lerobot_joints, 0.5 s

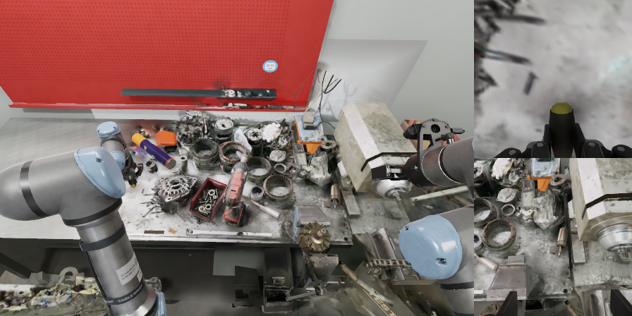R joints -72 -53 -111 -77 81 15, 375 -412 441, 51 -1 -86, 1 -100 1, 87. L joints -66 -120 -99 -52 90 -178, 619 476 32, 0 0 -100, -36 93 0, 24. Camera -52 -24 959, 67 3 -74, 5 -100 1
{"right_j1.pos": -71.9, "right_j2.pos": -52.7, "right_j3.pos": -111.2, "right_j4.pos": -76.8, "right_j5.pos": 80.7, "right_j6.pos": 14.7, "right_grip.pos": 99, "left_j1.pos": -66.2, "left_j2.pos": -119.7, "left_j3.pos": -98.5, "left_j4.pos": -51.8, "left_j5.pos": 89.9, "left_j6.pos": -177.9, "left_grip.pos": 28}

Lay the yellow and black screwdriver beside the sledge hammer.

{"right_j1.pos": -71.9, "right_j2.pos": -52.7, "right_j3.pos": -111.2, "right_j4.pos": -76.8, "right_j5.pos": 80.7, "right_j6.pos": 14.7, "right_grip.pos": 99, "left_j1.pos": -66.2, "left_j2.pos": -117.7, "left_j3.pos": -97.2, "left_j4.pos": -54.8, "left_j5.pos": 89.9, "left_j6.pos": -177.9, "left_grip.pos": 0}
